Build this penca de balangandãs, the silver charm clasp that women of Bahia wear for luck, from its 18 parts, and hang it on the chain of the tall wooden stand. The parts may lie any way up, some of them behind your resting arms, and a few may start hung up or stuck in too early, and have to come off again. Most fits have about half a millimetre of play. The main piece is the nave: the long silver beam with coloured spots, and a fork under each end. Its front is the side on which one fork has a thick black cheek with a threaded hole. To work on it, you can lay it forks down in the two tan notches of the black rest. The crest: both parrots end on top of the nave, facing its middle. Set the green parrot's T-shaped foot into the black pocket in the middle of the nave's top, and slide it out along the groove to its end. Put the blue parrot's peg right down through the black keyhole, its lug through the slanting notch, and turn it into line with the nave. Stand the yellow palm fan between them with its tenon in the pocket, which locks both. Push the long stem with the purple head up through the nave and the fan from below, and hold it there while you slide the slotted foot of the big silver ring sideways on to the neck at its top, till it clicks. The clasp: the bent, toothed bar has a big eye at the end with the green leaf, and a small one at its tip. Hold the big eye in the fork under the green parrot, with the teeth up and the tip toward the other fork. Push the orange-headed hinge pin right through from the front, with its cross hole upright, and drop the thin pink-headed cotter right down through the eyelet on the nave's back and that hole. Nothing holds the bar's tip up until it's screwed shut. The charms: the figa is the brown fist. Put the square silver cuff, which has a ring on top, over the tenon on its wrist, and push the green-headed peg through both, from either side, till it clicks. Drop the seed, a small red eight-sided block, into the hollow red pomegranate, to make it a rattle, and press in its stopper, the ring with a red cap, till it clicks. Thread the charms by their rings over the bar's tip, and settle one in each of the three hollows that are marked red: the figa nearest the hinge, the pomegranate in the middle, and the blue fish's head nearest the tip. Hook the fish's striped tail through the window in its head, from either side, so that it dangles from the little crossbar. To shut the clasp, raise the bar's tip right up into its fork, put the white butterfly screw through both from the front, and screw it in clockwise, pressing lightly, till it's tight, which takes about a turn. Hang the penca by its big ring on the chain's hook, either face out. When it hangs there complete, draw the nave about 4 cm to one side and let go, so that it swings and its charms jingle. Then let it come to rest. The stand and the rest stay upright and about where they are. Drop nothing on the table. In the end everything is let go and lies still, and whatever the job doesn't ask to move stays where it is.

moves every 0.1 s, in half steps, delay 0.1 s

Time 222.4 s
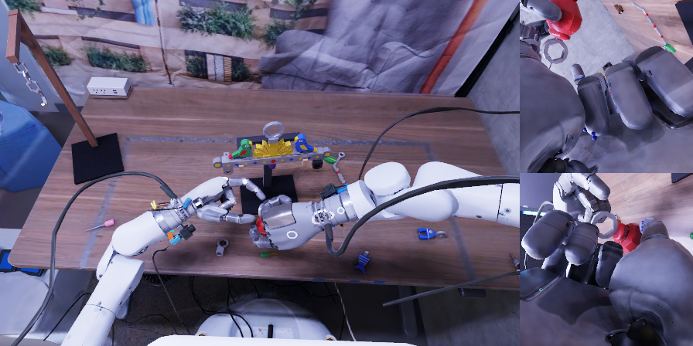C555 R503670337456563564587513547036e618586285 L498663341588525461539507592048e417660247

L514506491
L514506491
L510506494
L504502498498500498488
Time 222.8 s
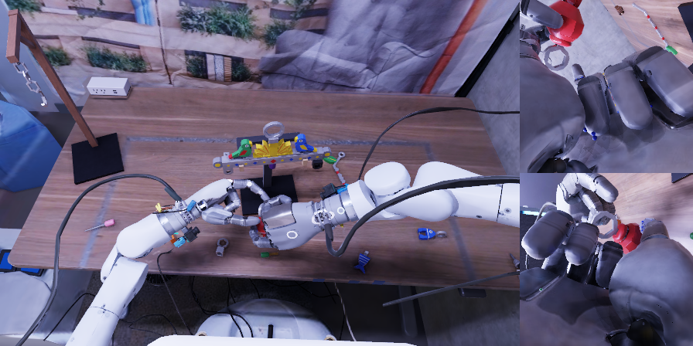C555 R503670337456563564587513547036e618586285 L500663340588525461539507592048e418661246

L500500500498500498488
L500500500498500500488
L502500500500500500495
L502498500500500500493
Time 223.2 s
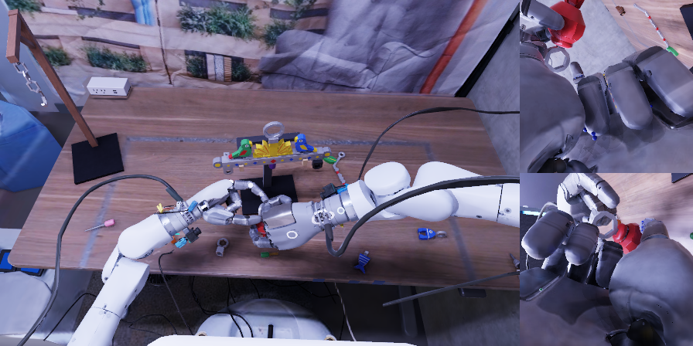C555 R503670337456562565587513547036e618586285 L501663339588525460539507592033e418661246

L500500500500498500495
L500500500500498500473
L498502500498500500474
L498502500498500500475
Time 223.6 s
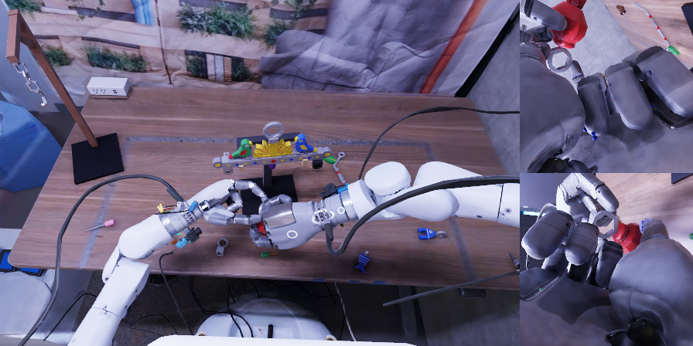C555 R503670337456562565587513547036e618586285 L501663339589525461539507592028e418661245

L498502502500500500475
hold
hold
hold
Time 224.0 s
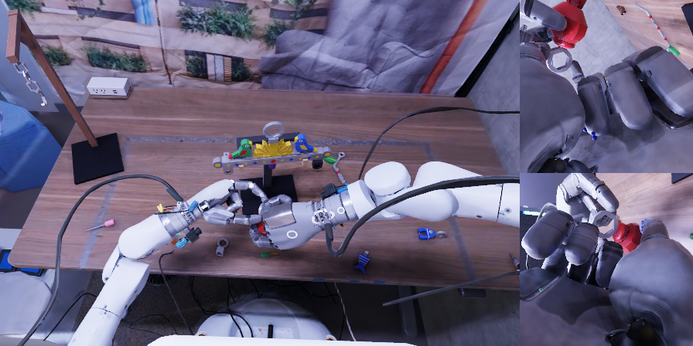C555 R503670337456562565587513547036e618586285 L501663339589525461539507592028e418661245

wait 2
L500504500
L500506498
L500508496
L500510496
L500508498
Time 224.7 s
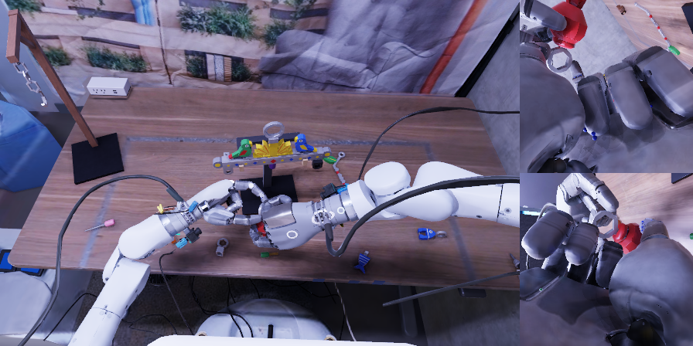C555 R503670337456562565587513547036e618586285 L501663339589525461539506592028e418661246

L500504500
L500502500
L500498502
L500496502
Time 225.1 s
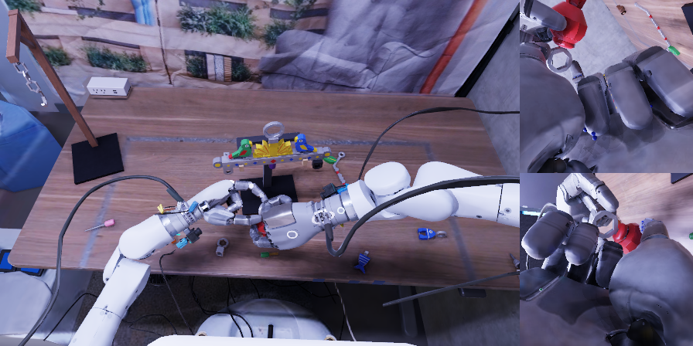C555 R503670337456563565587513547036e618586285 L501663339589524461539506592028e419661246

L498494502
L498494502
L498494502
L498496500
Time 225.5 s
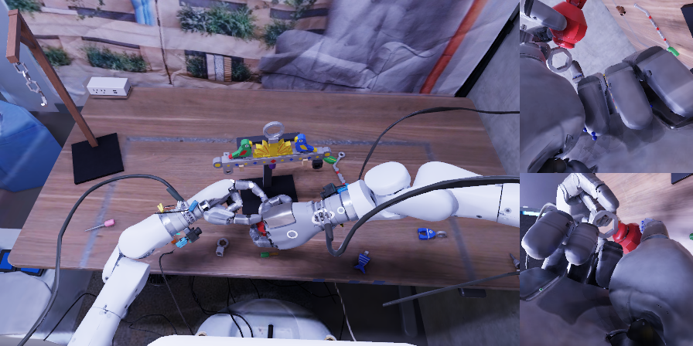C555 R503670337456562565587513547036e618586285 L501663339588525460539507592028e418661246

L498496500
L500496500
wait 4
R500502500500500500514
R500502500500500500505
R500502500500500500505
hold
hold
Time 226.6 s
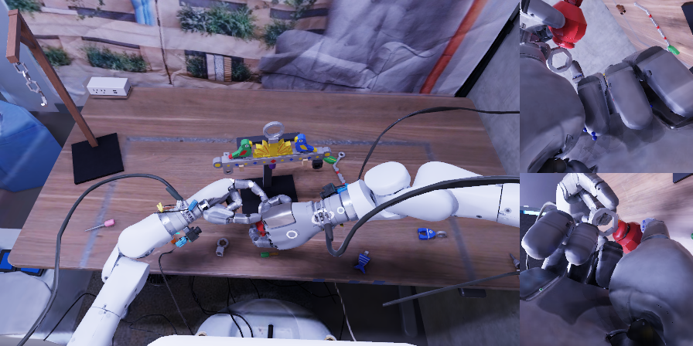C555 R503670337456562565587513547038e618586285 L501662340589525461539507592028e418661246

hold
R502500504500500500509
R502498504500500500509
R502498508500500500513
R502496510500502500510
R508486504502502500505
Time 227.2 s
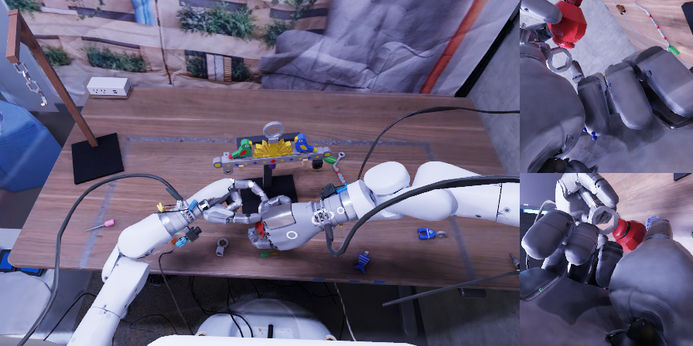C555 R502670337455563564587514548051e619586284 L501662340589525461539507592028e418661246

R512474495
R519452483
R527438473
R517454485
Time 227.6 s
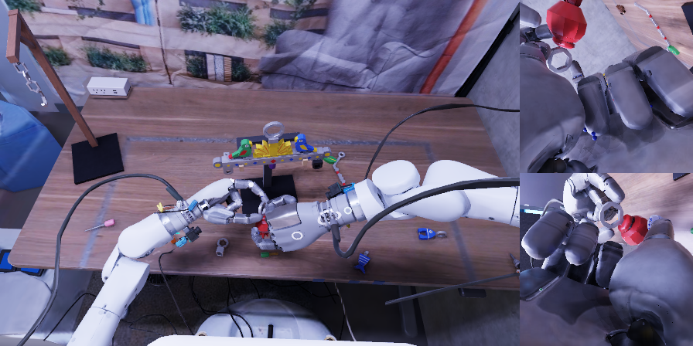C555 R505664334456563564587513547053e621584280 L501662340589525461539507592028e418661246

R506478500
R502496504
R502498504
R502498504
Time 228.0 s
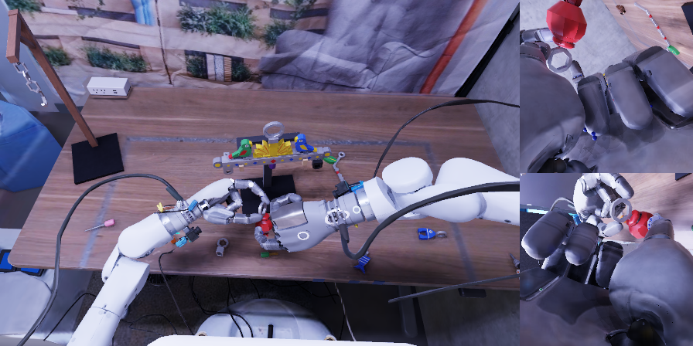C555 R507660332455562564587513547053e623583276 L501662340589525461539507592028e418661246

R502496504
hold
hold
Re504528494
Re507556488
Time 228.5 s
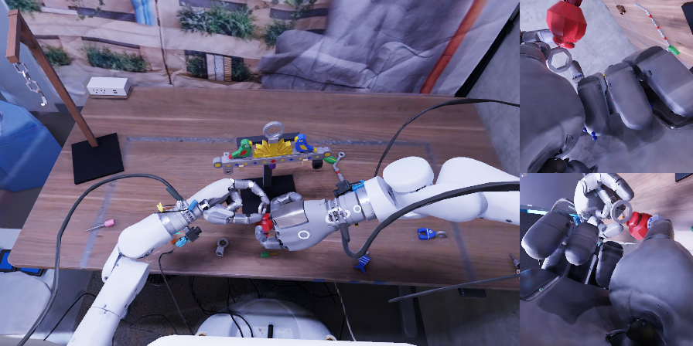C555 R507660333456562565587513547053e623584276 L501662340589525461539507592028e418661246

Re507572484
Re503578484
R506508496e501588480
R512514491e497602474
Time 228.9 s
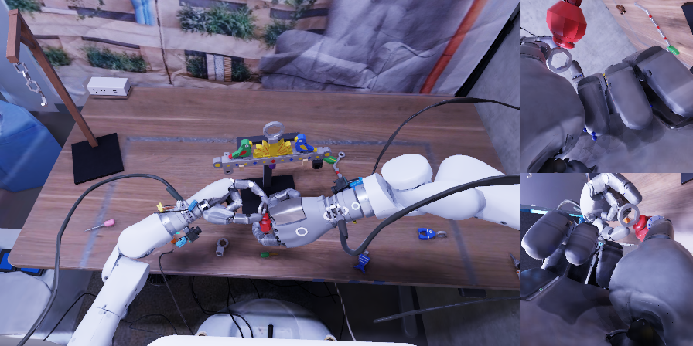C555 R505658334454560565587514548053e624592275 L501662340589525461539507592028e418661246

R514516491e493622470
R514516489496502496500e486638467
R518516491496502496500e480656463
R522514493496504496500e472672457
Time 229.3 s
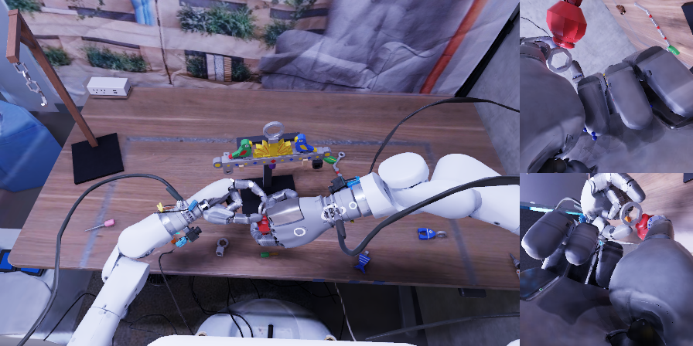C555 R504658333453560565586513550053e623598275 L501662340589525461539507592028e418661246

R526514497496506498500e464686454
R532512501494510498500e456694448
R538512504494512498500e460678446
R542510508494516500500e465660442
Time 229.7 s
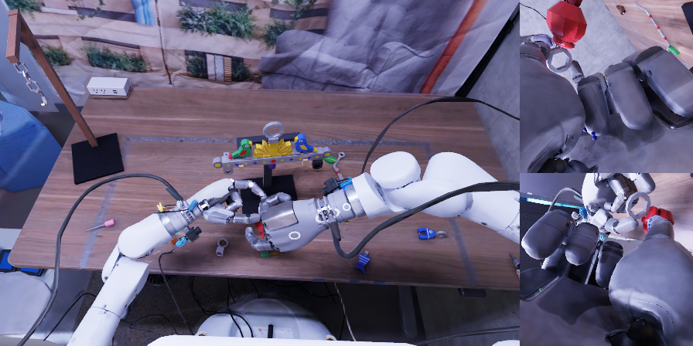C555 R501659331451560563583512554053e621606276 L501662340589525461539507592028e418661246

R549510512492518500500e471642439
R553512514492520500500e475622439
R555514514492520500500e481602441
R555516512492520500500e487582445
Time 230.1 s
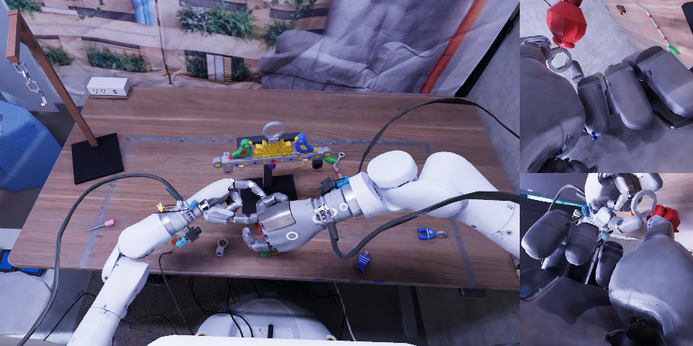C555 R500658331450560563583511555053e618615276 L501662340589525461539507592028e418661246

R552516510492518498500
R548518506492516498500
R542522502494510496500e497532468
R534522496494508494500e495534474
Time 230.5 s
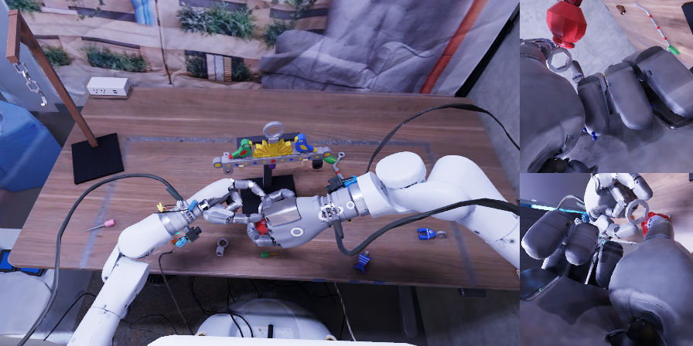C555 R503658333452560564585514551053e617621272 L501662339589525461539507592028e418661246

R532518497494508496500
R534518496496508496500
R534520496494508494500
R524516497496506496500
